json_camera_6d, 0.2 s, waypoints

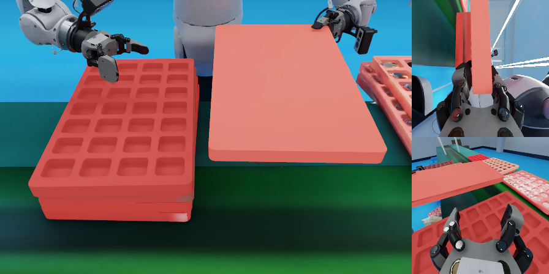R -156 -162 744, 88 42 -24, -47 61 -64, 99. L 299 -280 945, -72 46 -52, -1 -75 -66, 34. Camera 602, 0 -76 -64
{"right": {"position": [-0.156, -0.162, 0.744], "rotation": [0.121, -0.673, -0.730, -0.466, 0.611, -0.640], "gripper": 0.099}, "left": {"position": [0.299, -0.280, 0.945], "rotation": [0.697, 0.469, -0.542, -0.006, -0.752, -0.659], "gripper": 0.034}}

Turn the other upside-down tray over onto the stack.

{"right": {"position": [-0.152, -0.164, 0.742], "rotation": [0.116, -0.686, -0.719, -0.464, 0.602, -0.650], "gripper": 0.100}, "left": {"position": [0.299, -0.285, 0.940], "rotation": [0.691, 0.465, -0.554, -0.009, -0.760, -0.650], "gripper": 0.000}}
